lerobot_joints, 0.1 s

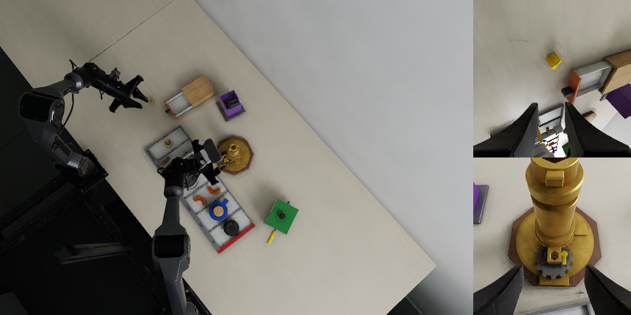R joints 56 132 -95 -50 51 97, 390 41 66, 62 -12 -77, -21 -98 -1, 62. L joints 37 103 -47 -50 52 -8, 301 372 78, 39 -45 -80, 90 1 44, 27. Camera 278 -204 1387, 12 16 -98, 79 -61 0
{"right_j1.pos": 55.5, "right_j2.pos": 132.2, "right_j3.pos": -95.0, "right_j4.pos": -50.3, "right_j5.pos": 51.1, "right_j6.pos": 97.1, "right_grip.pos": 62, "left_j1.pos": 37.4, "left_j2.pos": 103.2, "left_j3.pos": -47.3, "left_j4.pos": -50.4, "left_j5.pos": 51.7, "left_j6.pos": -8.3, "left_grip.pos": 27}

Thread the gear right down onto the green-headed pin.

{"right_j1.pos": 56.0, "right_j2.pos": 132.5, "right_j3.pos": -95.6, "right_j4.pos": -50.4, "right_j5.pos": 52.3, "right_j6.pos": 97.7, "right_grip.pos": 63, "left_j1.pos": 37.1, "left_j2.pos": 101.1, "left_j3.pos": -48.3, "left_j4.pos": -50.1, "left_j5.pos": 53.9, "left_j6.pos": -7.3, "left_grip.pos": 27}
